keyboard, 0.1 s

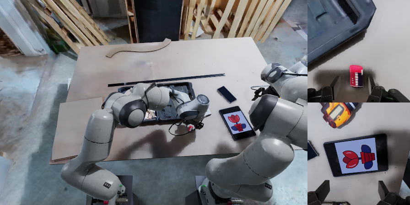R 624 900 570, -21 98 -2, 8 0 -100, 86. L 240 1088 519, -1 100 0, 91 1 -42, 55. Camera 1122, -2 83 56, 100 2 0

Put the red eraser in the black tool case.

R> x1 L> f3
